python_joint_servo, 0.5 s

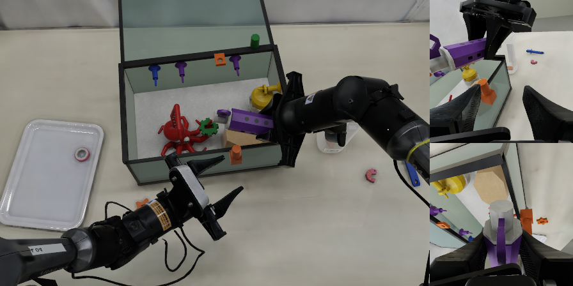R joints 21 90 -65 29 48 102, 318 -87 206, 23 50 -83, -97 17 -17, 37. L joints -52 91 -22 3 -50 13, 228 -10 189, 57 -78 -28, -82 -51 -25, 56. Camera 3 4 852, 40 1 -92, -2 -100 -1
right.servo_j([0.358, 1.579, -1.139, 0.515, 0.838, 1.780])
right.gripper.move(0.037)
left.servo_j([-0.902, 1.587, -0.377, 0.060, -0.867, 0.228])
left.gripper.move(0.056)

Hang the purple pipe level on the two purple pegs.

right.servo_j([0.536, 1.595, -1.264, 0.263, 0.804, 1.757])
right.gripper.move(0.000)
left.servo_j([-1.007, 1.571, -0.402, -0.250, -0.863, 0.018])
